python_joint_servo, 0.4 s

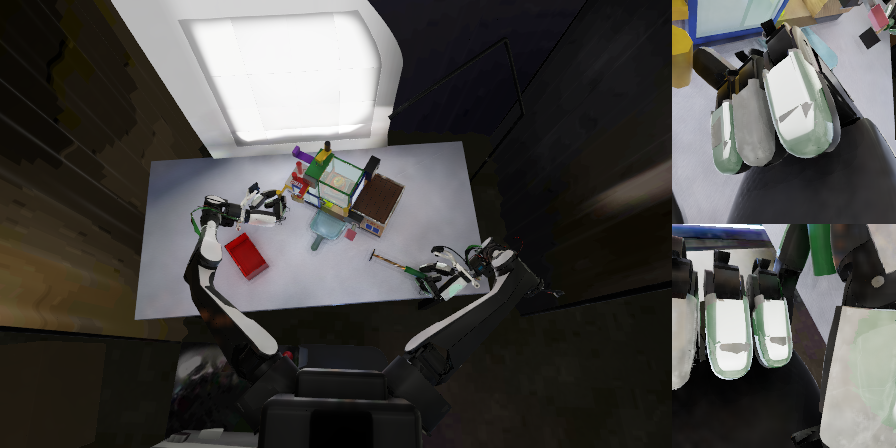R joints -79 -58 89 -96 93 -132, 260 -269 39, 29 35 -89, 91 -40 14, 19, tips 45 99 72, 49 54 77, 24 79 11, 36 79 -5, 51 78 -21. L joints 52 -80 126 76 -88 112, 532 218 79, 80 -35 -49, -50 -83 -22, 17, tips 21 -97 66, 22 -51 69, 16 -78 7, 32 -76 -5, 50 -74 -17. Camera 6 18 1191, 35 0 -94, 1 -100 1
right.servo_j([-1.376, -1.014, 1.550, -1.676, 1.630, -2.295])
right.gripper.move(0.019)
right.move_thumb(0.045, 0.099, 0.072)
right.move_index(0.049, 0.054, 0.077)
right.move_middle(0.024, 0.079, 0.011)
right.move_ring(0.036, 0.079, -0.005)
right.move_little(0.051, 0.078, -0.021)
left.servo_j([0.906, -1.402, 2.201, 1.319, -1.543, 1.949])
left.gripper.move(0.017)
left.move_thumb(0.021, -0.097, 0.066)
left.move_index(0.022, -0.051, 0.069)
left.move_middle(0.016, -0.078, 0.007)
left.move_ring(0.032, -0.076, -0.005)
left.move_little(0.050, -0.074, -0.017)

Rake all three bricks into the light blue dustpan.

right.servo_j([-1.371, -1.017, 1.543, -1.685, 1.659, -2.303])
right.gripper.move(0.000)
left.servo_j([0.909, -1.391, 2.202, 1.315, -1.511, 1.942])
left.gripper.move(0.000)
